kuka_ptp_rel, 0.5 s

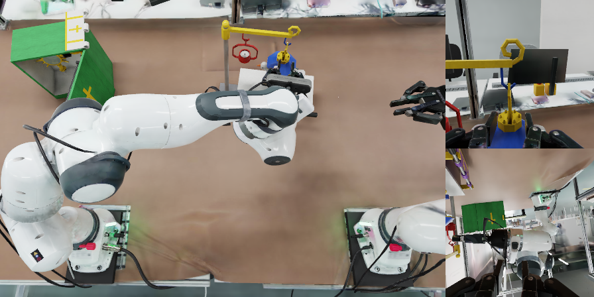R joints 13 -27 -43 -149 46 83 58, 306 -445 372, -10 97 -21, -99 -7 14, 24. L joints -52 36 -18 -89 106 118 -121, 490 -161 315, 97 -18 -17, -18 -98 -2, 36. Camera -38 26 1051, 32 2 -95, 0 -100 -2

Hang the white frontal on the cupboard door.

R: GRIP(23.5)
L: PTP_REL {A1 0.11, A2 -0.08, A3 0.13, A4 -0.15, A5 0.42, A6 0.54, A7 -0.12}
L: GRIP(36.0)
